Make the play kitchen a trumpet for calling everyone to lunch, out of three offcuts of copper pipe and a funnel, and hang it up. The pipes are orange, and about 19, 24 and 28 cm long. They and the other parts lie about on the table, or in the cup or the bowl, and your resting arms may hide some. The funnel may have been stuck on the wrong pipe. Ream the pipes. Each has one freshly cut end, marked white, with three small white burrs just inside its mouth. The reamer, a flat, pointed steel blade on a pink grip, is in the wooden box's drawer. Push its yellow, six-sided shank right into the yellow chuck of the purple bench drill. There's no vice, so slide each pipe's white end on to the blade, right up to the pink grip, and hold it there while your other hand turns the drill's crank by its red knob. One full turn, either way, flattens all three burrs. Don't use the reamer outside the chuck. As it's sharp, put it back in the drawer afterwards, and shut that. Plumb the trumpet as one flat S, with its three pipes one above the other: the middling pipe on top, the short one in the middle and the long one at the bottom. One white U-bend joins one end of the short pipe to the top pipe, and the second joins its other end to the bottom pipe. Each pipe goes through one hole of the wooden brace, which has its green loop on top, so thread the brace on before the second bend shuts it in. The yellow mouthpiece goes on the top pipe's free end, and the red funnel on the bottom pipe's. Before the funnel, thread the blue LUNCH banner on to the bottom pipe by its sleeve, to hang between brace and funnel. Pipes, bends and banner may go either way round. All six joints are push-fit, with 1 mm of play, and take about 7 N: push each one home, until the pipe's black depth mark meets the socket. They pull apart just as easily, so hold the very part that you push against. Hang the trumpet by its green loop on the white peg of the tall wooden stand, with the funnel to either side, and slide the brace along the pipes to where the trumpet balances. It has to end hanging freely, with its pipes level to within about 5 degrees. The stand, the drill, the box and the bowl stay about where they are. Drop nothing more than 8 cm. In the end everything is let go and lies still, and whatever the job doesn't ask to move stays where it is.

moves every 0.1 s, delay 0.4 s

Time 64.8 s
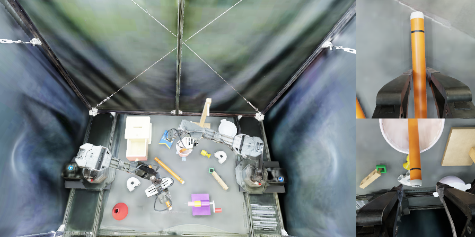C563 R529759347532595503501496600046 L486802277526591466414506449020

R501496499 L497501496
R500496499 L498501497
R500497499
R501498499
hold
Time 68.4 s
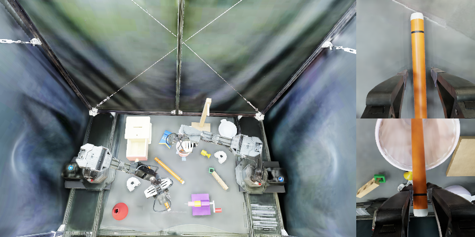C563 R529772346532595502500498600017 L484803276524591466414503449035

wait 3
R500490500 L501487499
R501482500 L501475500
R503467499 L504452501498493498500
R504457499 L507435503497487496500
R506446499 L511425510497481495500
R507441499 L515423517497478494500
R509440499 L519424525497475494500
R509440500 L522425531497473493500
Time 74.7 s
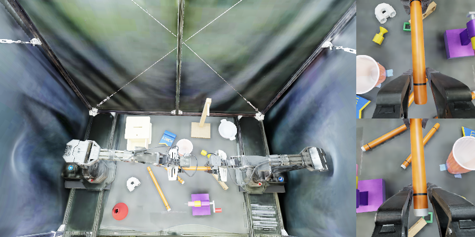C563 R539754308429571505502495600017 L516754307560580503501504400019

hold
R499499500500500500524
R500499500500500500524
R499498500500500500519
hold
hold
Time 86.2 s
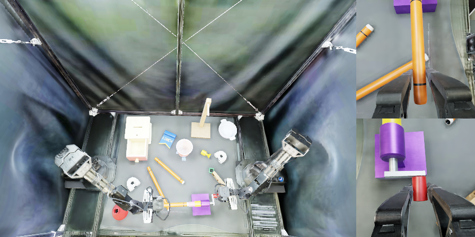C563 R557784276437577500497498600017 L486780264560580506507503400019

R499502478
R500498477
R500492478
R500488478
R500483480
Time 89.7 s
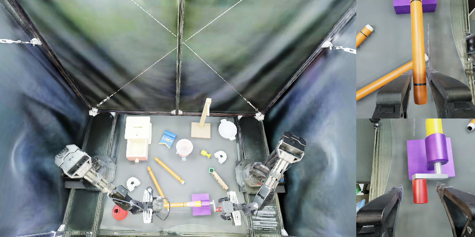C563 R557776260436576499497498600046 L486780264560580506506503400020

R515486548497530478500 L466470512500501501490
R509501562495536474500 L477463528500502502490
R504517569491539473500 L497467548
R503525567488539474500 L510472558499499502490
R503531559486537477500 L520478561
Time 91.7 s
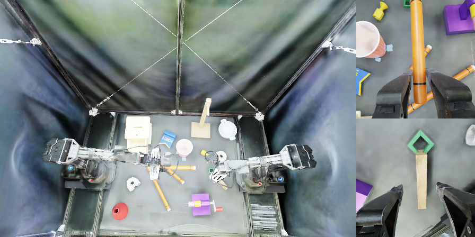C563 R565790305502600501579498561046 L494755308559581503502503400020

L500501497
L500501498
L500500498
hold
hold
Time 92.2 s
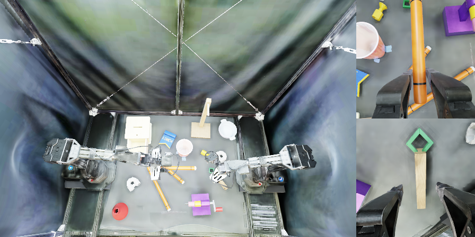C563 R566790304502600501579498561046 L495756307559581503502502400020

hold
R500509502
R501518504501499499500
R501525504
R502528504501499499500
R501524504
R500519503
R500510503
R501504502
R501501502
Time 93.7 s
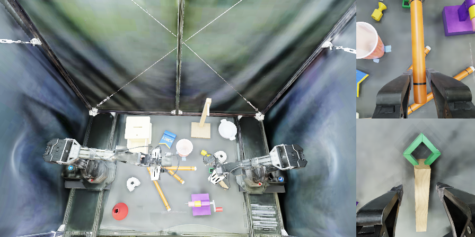C563 R566803305504600502577496563046 L495756307559581503502502400020

hold
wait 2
R500500500500500500460
R500500500500500500460
R500500500500500500468
R500500500500500500484
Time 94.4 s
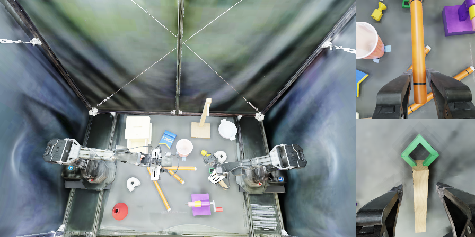C563 R566803305504600502578496563039 L495756307559581503502502400020

R500500501500500500484
R499500500500500500484
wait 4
R500489500
R500477500
R491458502496507498490
R482446503492514497490
R472439509487522495490
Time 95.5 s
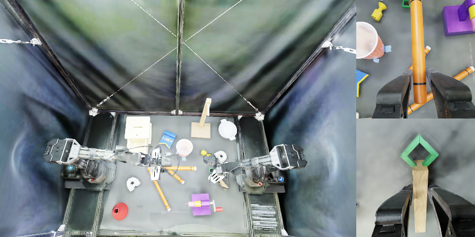C563 R567803306505600502578495563017 L495756307559581503502502400020

R466438513484526495490
R461438515483528495490
R459439514482529496490
R457444510483527498490
R458450507484524499490
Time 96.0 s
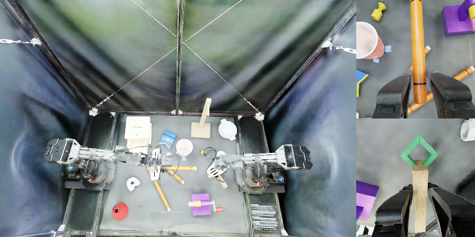C563 R561781308510599487590496544017 L495756307559581503502502400020

R459465503488517501490
R461477501491512502490
R467487500495507502490
R473492501498503502490
R483494500
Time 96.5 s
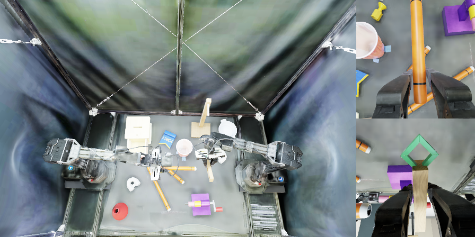C563 R544760312506592460600497508017 L495756307559581503502502400020

R491494499
R495494499
R495494498
R496494498
R496494498
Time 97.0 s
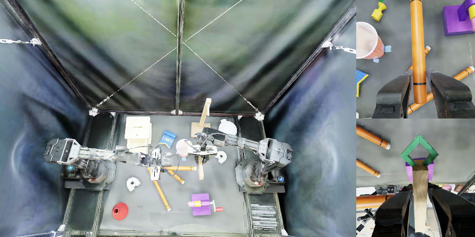C563 R536759313503590457600498502017 L495756307559581503502502400020

R497495499
R498497499
R499498499
hold
hold
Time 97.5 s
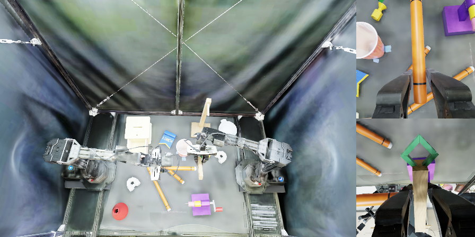C563 R535758313502590456600499502017 L495756307559581503502502400020

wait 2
R499501500
R499502500
R499504499
R499505499
R499507499
R499508498
R499507498
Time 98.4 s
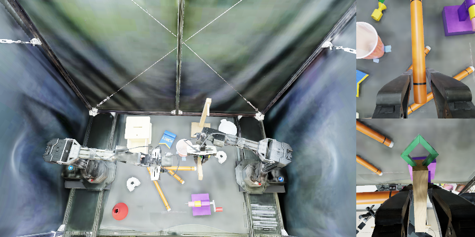C563 R534758313501590457600500502017 L495756307559581503502502400020

R500506499
R499506499
R497505500
R496504500
R496503500
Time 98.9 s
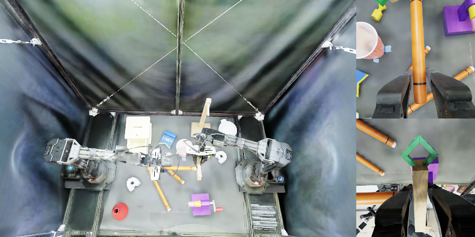C563 R533758312500590457600501502017 L495756307559581503502502400020

R498502500
R499502500
R500502500
R500502500
hold
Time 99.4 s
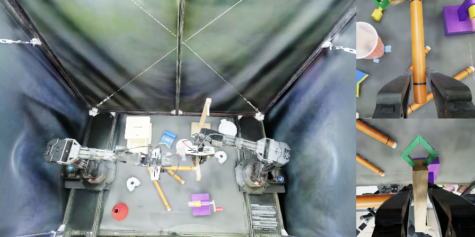C563 R532759312501590457600500502017 L495756307559581503502502400020

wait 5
R493501500500499499490
R485500500
R481500500
R479500500500499500490
R478499500
R478499501500499500490
R478498501
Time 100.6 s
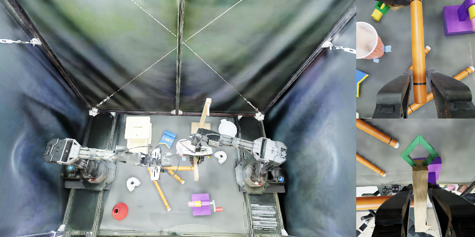C563 R528760312503590456600498503017 L495756307559581502502502400020

R478499501
R479499500
R480499500500499500490
R485498500
R491498501
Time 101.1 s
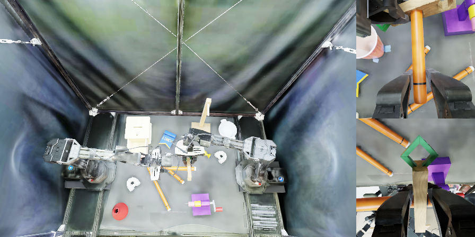C563 R518760312504590456600498505017 L495756307559581502502502400020

R495498501
R497498500
R498498500
R499498500
hold
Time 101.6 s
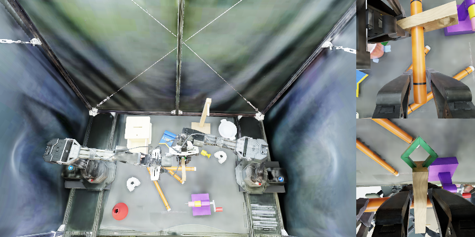C563 R513760312505590456600497506017 L495756307558581502502502400020

R499498500
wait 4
R500499500500500500520
R500499500500500500520
R500499500500500500516
hold
hold
hold
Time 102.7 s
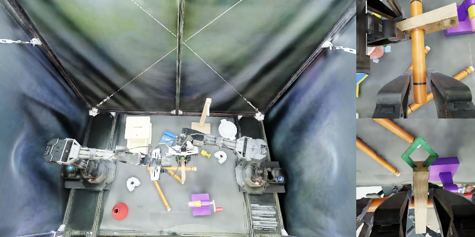C563 R512760312504590456600498506034 L495756307559581502502502400020

hold
R501489505
R500477511
R514471517503497500500
R530472522506494500500
R550483524508491501500
R565495521509489502500
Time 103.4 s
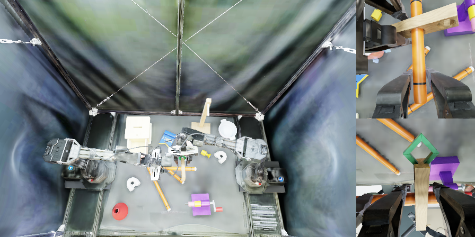C563 R512756312504590456600498507035 L495756307559581502502502400020

R572511520510488501500
R573519520510489501500
R571527521510489501500
R571531522510489501500
R567537524510488501500
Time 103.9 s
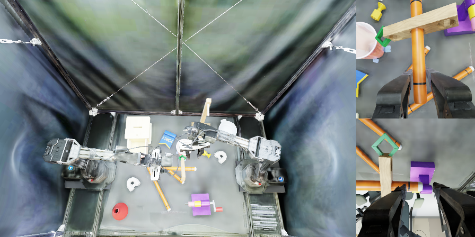C563 R532750321507595468598500521035 L495756307559581502502502400020

R565541524510487501500
R561545527510487502500
R558549528510486503500
R549552526509488503500
R541554523508489502500
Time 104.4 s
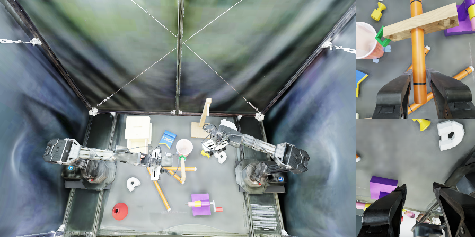C563 R564762331506599488590500543035 L495756307559581502502502400020

R526552514504494500500
R516549506
R509541500499499497500
R507534498498499497500
R507523497498500497500
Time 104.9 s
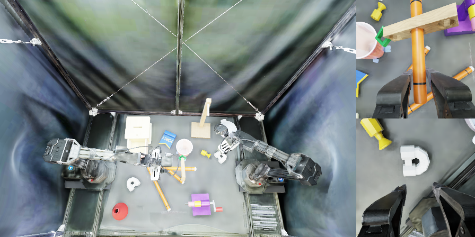C563 R579780341500600502583499556035 L495756307559581502502502400020

R507515497498500497500
R508511496497500497500
R508509497497500497500
R507509497497500497500
R507509496498500497500
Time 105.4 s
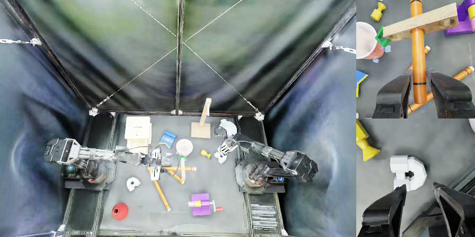C563 R579789342499600504582499557035 L495756307559581502502502400020

R505507497498500497500
R503504498
R502502499
hold
hold
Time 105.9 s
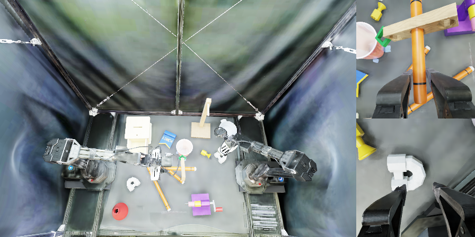C563 R581791342501600502582498556036 L495756307559581502502502400020

R503508501
R505516503
R504520504
R503520504
R501520501
R500518501
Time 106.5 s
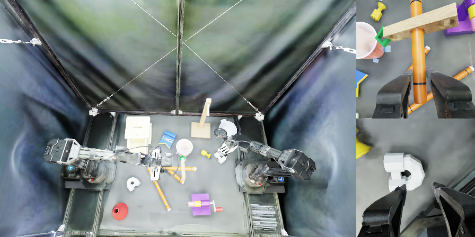C563 R582794342503600501582497557036 L495756307559581502502502400020

R500511500
R500505500
R500502500
hold
hold
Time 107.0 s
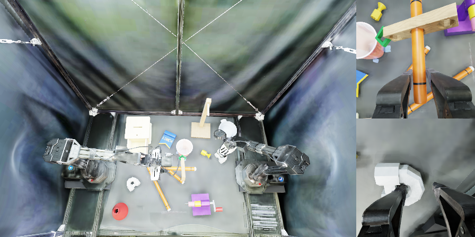C563 R583802343503600501583497556036 L495756307559581502502502400020

R500501500501500500464
R500502500501500500464
R500501500501499500478
R500501501500500500479
R500501500500500500479
hold
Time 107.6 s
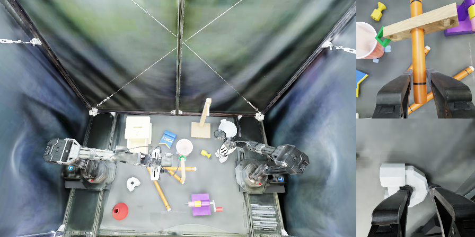C563 R582802343503600501583497556022 L495756307559581502502502400020

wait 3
R501489499
R501477499
R492460491497505498490
R482449483494511497490
R472446469490514497490
R466448459488516497490
R464448453487517497490
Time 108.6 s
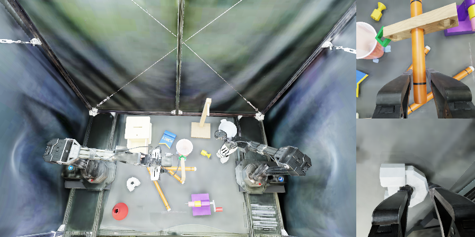C563 R584797341505600499584496554022 L495756307559581502502502400020

R464448451486517498490
R464447452486517500490
R465447452486518501490
R464450455486517502490
R465454457487515503490
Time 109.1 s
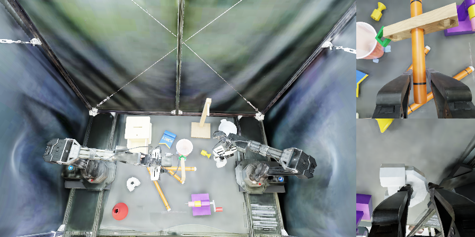C563 R572776323510597477595498530022 L495756307559581502502502400020

R464466468491509503490
R463476479495504503490
R468485489498501502490
R473490495
R483492497
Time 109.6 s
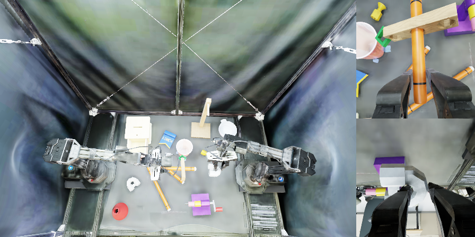C563 R558759304502590457600500504022 L495756307559581502502502400020

R490493498
R494493498
R495493499
R496493498
R496493498
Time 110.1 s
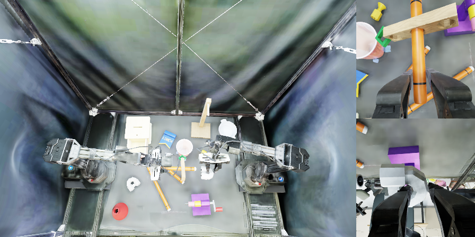C563 R549757302501589455600500503022 L495756307559581502502502400020

R497494498
R498496499
R500497499
R500498500
hold
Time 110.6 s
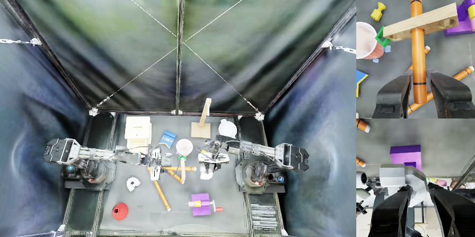C563 R548756302500589455600501503022 L495756307559581502502502400020

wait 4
R499500501500497499490
R498500502500494497490
R497501503500492496490
R497503503499491495490
R492503502499494496490
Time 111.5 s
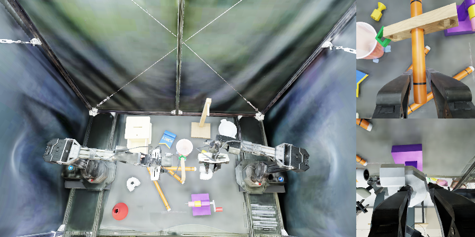C563 R548754302500590455600502503022 L495756307559581502502502400020

R488503501500497497490
R489503500
R492502500
R495502500
R496502501
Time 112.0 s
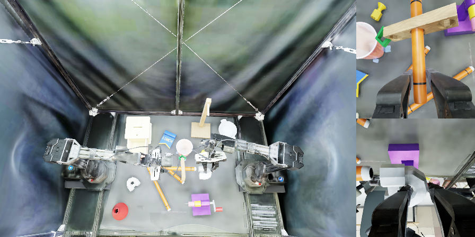C563 R545754302508589455599498513022 L495756307559581502502502400020

R498502501
R498503500
R499503501
R499503500
R499503501
